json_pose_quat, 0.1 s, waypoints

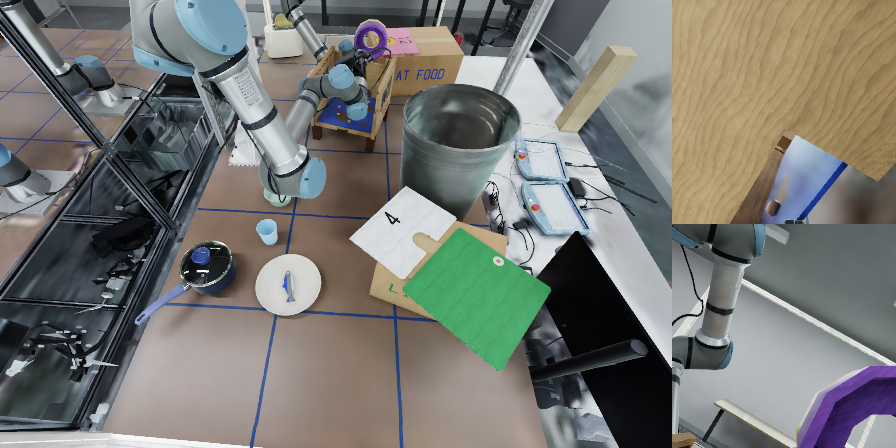R 429 126 409, -3 97 23, 86 -9 50, 8. L 473 316 102, 13 -99 0, -49 -6 -87, 0. Camera 413 -1126 991, -3 57 -82, 100 5 0
{"right": {"position": [0.429, 0.126, 0.409], "rotation": [0.396, -0.300, -0.545, -0.675], "gripper": 0.008}, "left": {"position": [0.473, 0.316, 0.102], "rotation": [0.137, 0.227, -0.670, 0.693], "gripper": 0.000}}

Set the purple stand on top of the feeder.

{"right": {"position": [0.429, 0.126, 0.410], "rotation": [0.396, -0.300, -0.546, -0.675], "gripper": 0.000}, "left": {"position": [0.465, 0.288, 0.102], "rotation": [0.136, 0.227, -0.670, 0.694]}}
